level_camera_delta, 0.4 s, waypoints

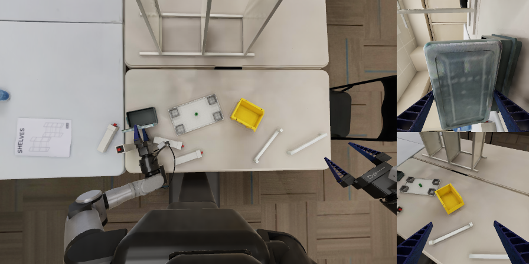R 510 492 -58, -41 58 70, 87 3 49, 103. L -267 764 39, -22 6 97, 1 100 -6, 97. Camera 849, 4 100 2, 100 -4 0

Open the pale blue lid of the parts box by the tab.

L501499490500500501506
